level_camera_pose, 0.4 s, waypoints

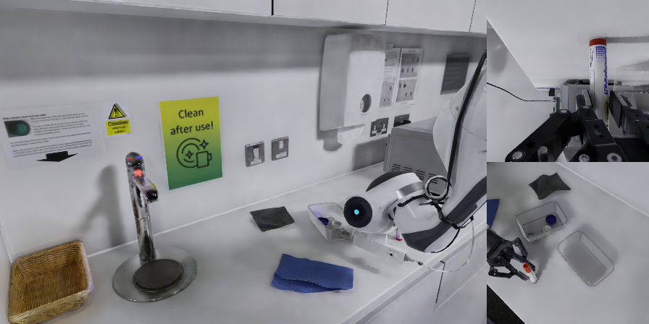R 469 464 809, 66 42 63, -69 1 72, 26. Camera 533, -1 31 95, 100 2 0
R617616452566542563431501572026

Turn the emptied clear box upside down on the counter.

R616615451566542563431501572034
